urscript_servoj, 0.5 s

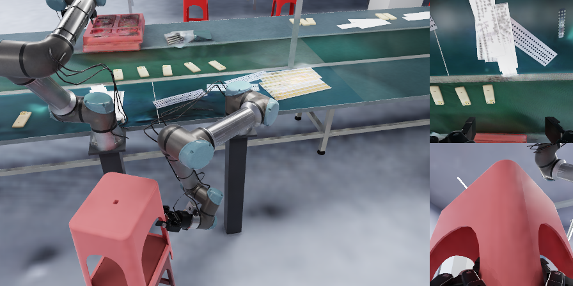R joints -145 -2 110 -143 104 -9, -386 126 -114, -25 79 56, 95 32 -2, 68. L joints 73 -126 111 -104 -82 -15, 377 362 429, 48 -1 -88, 1 100 0, 87. Camera -1386 65 1016, 78 -15 -61, -19 -98 0
servoj([-2.5281, -0.0348, 1.9164, -2.4980, 1.8112, -0.1494]) # right
rq_move(57) # right
servoj([1.2679, -2.1949, 1.9447, -1.8084, -1.4387, -0.2550]) # left
rq_move(2) # left

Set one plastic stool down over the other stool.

servoj([-2.5289, 0.0101, 1.8770, -2.5010, 1.8098, -0.1491]) # right
rq_move(178) # right
